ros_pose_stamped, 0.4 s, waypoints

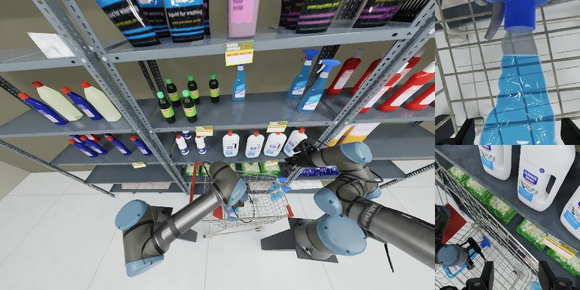R 324 -313 -133, 40 41 -82, 72 -69 0, 50. L 244 -52 -765, 6 17 -98, -7 -98 -18, 87. Camera -81 -12 479, 65 11 -75, 9 -99 -7
right_pose: {position: {x: 0.3244, y: -0.3133, z: -0.1334}, orientation: {x: -0.879, y: -0.373, z: -0.275, w: 0.116}}
right_gripper: {position: 0.0498}
left_pose: {position: {x: 0.2439, y: -0.0518, z: -0.7654}, orientation: {x: -0.995, y: 0.037, z: -0.025, w: 0.088}}
left_gripper: {position: 0.0874}

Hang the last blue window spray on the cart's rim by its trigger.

right_pose: {position: {x: 0.3244, y: -0.3133, z: -0.1336}, orientation: {x: -0.879, y: -0.373, z: -0.274, w: 0.117}}
right_gripper: {position: 0.0499}
left_pose: {position: {x: 0.2450, y: -0.0505, z: -0.7790}, orientation: {x: -0.995, y: 0.037, z: -0.023, w: 0.084}}
left_gripper: {position: 0.0876}
